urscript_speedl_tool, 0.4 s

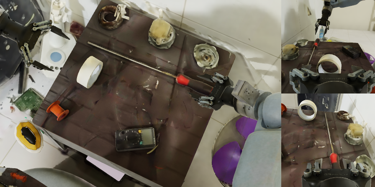R 154 1120 391, -58 67 46, 51 -15 85, 54. L -220 1085 468, 87 35 -35, -37 0 -93, 103. Camera 1203, 0 95 31, 100 0 0

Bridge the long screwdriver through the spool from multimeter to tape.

speedl(in_tool([0.002, 0.026, 0.036, 0.12, 0.00, -0.11]), a=5) # right
rq_move(123) # right
speedl(in_tool([-0.009, -0.012, 0.017, -0.11, 0.04, 0.05]), a=5) # left
rq_move(0) # left
